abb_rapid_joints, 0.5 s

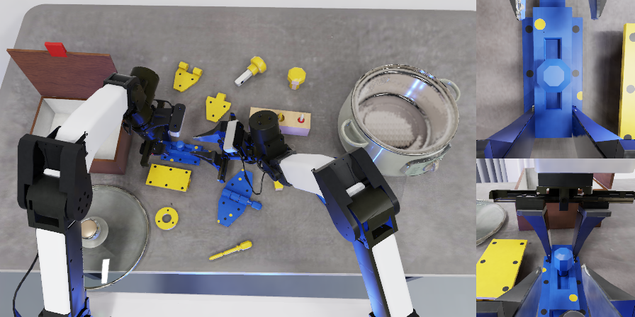R joints 33 133 75 38 -48 -17, 403 98 59, 14 96 -25, 99 -15 1, 34. L joints -11 128 100 -59 15 87, 417 174 19, -4 -26 -97, -99 15 0, 28. Camera 2 1 882, 41 0 -91, 1 -100 1
T_ROB_R: MoveAbsJ [32.8,133.4,75.4,38.5,-47.7,-17.0], vmax, fine, tool0;
T_ROB_R: g_MoveTo 33.7;
T_ROB_L: MoveAbsJ [-11.4,128.0,99.6,-58.5,14.8,86.9], vmax, fine, tool0;
T_ROB_L: g_MoveTo 27.8;

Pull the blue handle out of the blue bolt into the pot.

T_ROB_R: MoveAbsJ [36.0,140.6,84.8,36.9,-44.7,-15.3], vmax, fine, tool0;
T_ROB_R: g_MoveTo 32.9;
T_ROB_L: g_MoveTo 0.0;
